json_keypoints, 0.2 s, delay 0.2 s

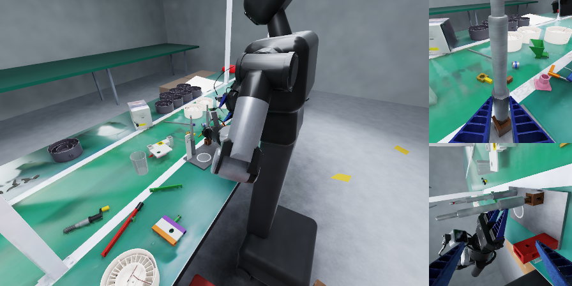R 291 -113 170, 14 92 -38, -12 -36 -92, 103. L 321 -10 120, 77 -59 -26, -61 -79 0, 26. Camera -163 769 644, 41 -72 -56, -87 -50 0
{"right": {"points": [273.9, -223.0, 215.8, 298.5, -90.9, 227.5, 283.3, -135.5, 113.5]}, "left": {"points": [229.1, 60.1, 150.3, 307.2, -28.6, 119.5, 335.0, 7.6, 119.6]}}

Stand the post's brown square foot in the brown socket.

{"right": {"points": [273.7, -222.7, 216.0, 298.2, -90.6, 227.7, 283.0, -135.3, 113.7]}, "left": {"points": [229.2, 59.9, 138.6, 315.1, -18.5, 107.3, 327.3, -2.6, 107.4]}}
